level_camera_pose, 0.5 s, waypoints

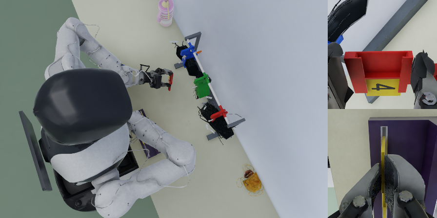R -169 1274 268, -10 97 24, 91 -1 42, 2. L 41 1167 478, 98 21 4, -11 63 -77, 59. Camera 1330, 1 97 25, 100 -1 0
R458819317490597524591499542002 L510792369598521504489563423059

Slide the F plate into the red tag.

R475795317490590541595497530000 L511791368598519501488563423019
